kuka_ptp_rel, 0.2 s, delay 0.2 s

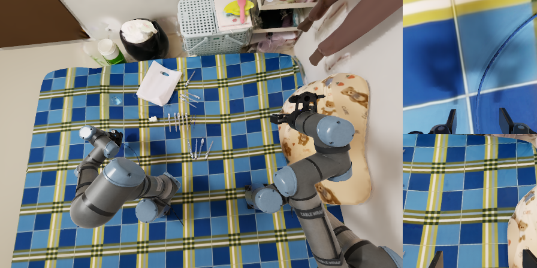R joints -71 -54 -111 -79 81 16, 373 -362 411, 46 0 -89, 1 -100 0, 88. L joints -42 -100 -126 -44 90 147, 398 544 28, 0 0 -100, -99 17 0, 52. Camera 153 -23 1144, 23 2 -97, -8 -100 -4

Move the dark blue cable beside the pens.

L: PTP_REL {A1 -0.03, A2 -0.21, A3 -0.07, A4 0.27, A5 0.00, A6 0.50}
L: GRIP(51.6)
